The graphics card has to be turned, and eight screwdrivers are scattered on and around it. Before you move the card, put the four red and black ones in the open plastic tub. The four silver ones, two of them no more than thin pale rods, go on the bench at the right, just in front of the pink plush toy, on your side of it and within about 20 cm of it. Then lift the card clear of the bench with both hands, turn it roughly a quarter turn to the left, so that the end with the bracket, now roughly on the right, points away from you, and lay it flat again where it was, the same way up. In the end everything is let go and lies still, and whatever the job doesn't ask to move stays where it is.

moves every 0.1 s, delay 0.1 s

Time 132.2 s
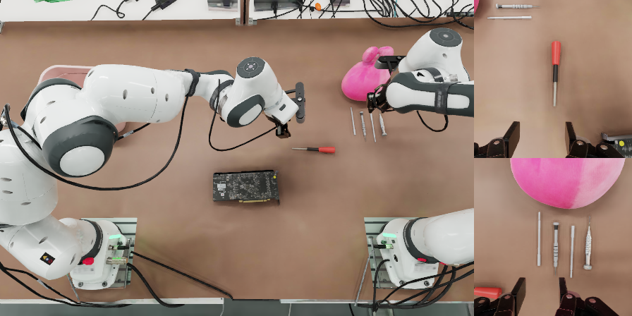C571 R623723367500600500600500501039e639588272 L544725352541591497495499400052e422620305

R536486465 L586538492500499493500
R528488469 L585541494501499492500
R523490473 L580541497501499493500
R518492479 L566538501502498494500
R515493483 L554534503502498495500
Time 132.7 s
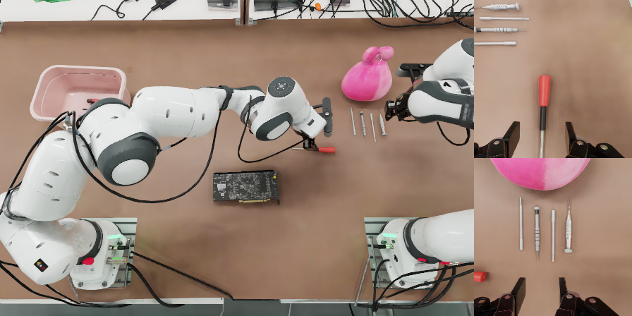C571 R634720359499600501600501500039e643587260 L570736346546588496494498400052e437638306

R511494487 L538528505502499497500
R508495490 L527522505
R507496492 L517514506
R506496493 L511508505
R506496493 L508505504
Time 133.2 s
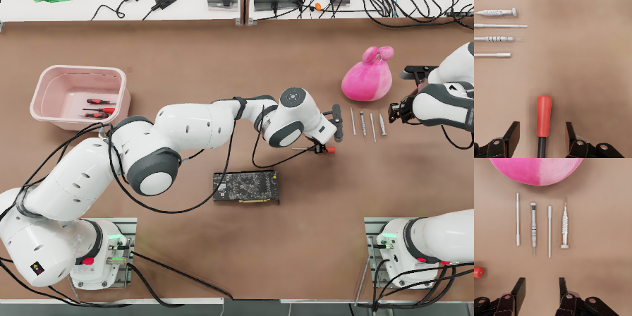C571 R636719356499600501600501500039e644587256 L580745346549587496495498400052e444654304

R505496494 L506504502
R503497496 L506504501
R501498497 L506506500
L505506499
L504505499
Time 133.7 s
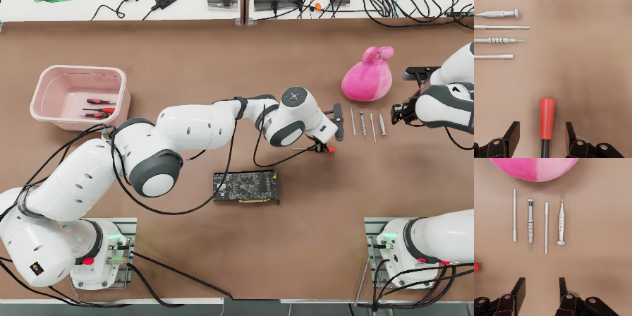C571 R637718355500600500600500502039e644587254 L581745346549587497495499400052e445655303

L503503500
L501500502
L500499502
L499498501
hold
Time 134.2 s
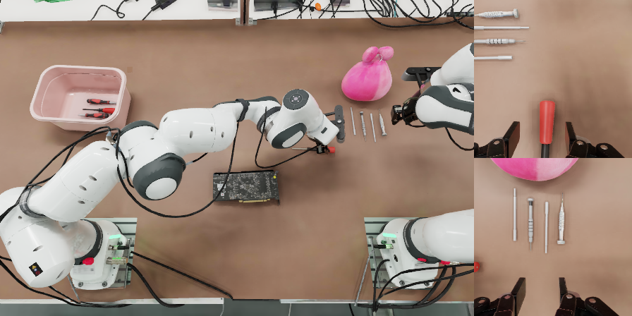C571 R637718354500600500600500502039e645587254 L582746347549587498495500400052e446658302

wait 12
L498503498
L497506497
L496516496
L495524496500502500500
L497529498
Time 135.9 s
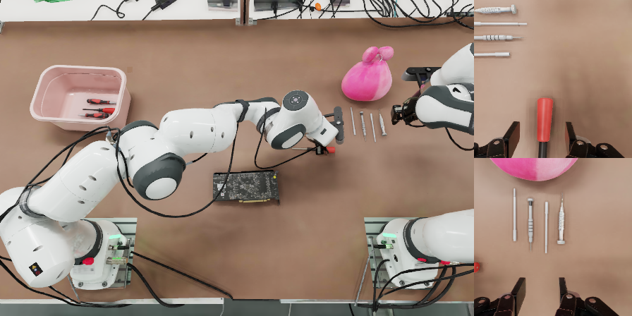C571 R637718354500600500600500502039e645587254 L581748345548588497495499400052e446658302

L501531501
L504529503501501497500
R500500502 L506526505502501496500
R500500502 L508519506502501496500
R500500502 L509514507503502496500
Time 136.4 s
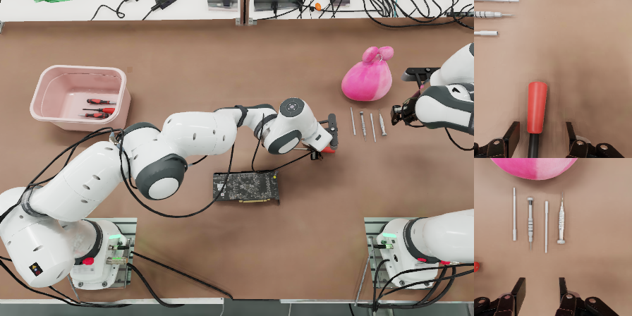C571 R637718354500600500600500502039e645587254 L579757344547588496495498400052e446661303

R500500502 L509508507503502496460
L510505507503502496460
L510503506503502496460
L509505505502502497464
L508506504502502497480
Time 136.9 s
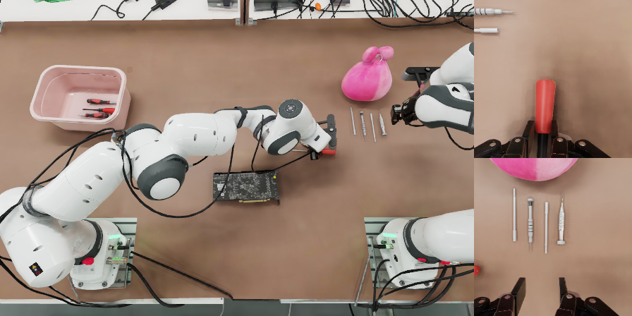C571 R637718355500600500600500502039e644587254 L579759344547588496496498400019e446663303

L508506504502502497481
L507506504502501497481
L506506503501501498481
L503506502
L501506501
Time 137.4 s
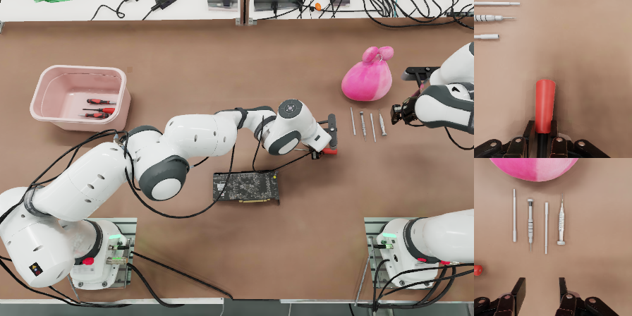C571 R637718355500600500600500502039e644587255 L581759345550587496494499400018e447665303

L499506500
L498506499
L497506498
L496506498
L496506498
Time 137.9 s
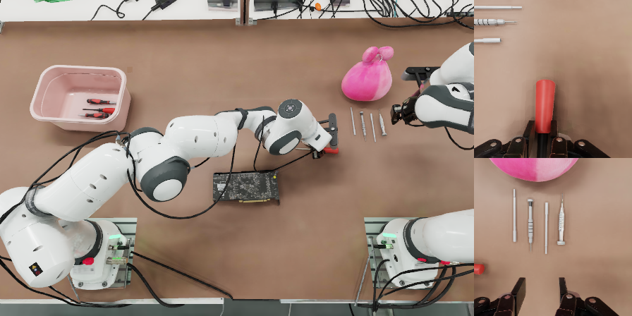C571 R637718355500600500600500502039e644587255 L582759346551586497494500400018e447666303

L496506498
L496501498
L496497498
L495483498
L495470498
L491448499
L487427499
L470414500500500504490
L452409501499499506490
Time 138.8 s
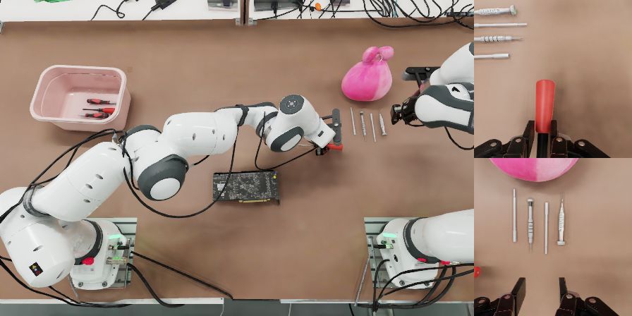C571 R637718355500600500600500502039e644587255 L584749347553585498493502400018e445660303

R495500499500500500487 L427420504498499507490
R491501499500500500487 L408432505497499508490
R479502498500500501488 L390453506497498508490
R469504496 L381468504498499508490
R460505494 L377479503498499507490
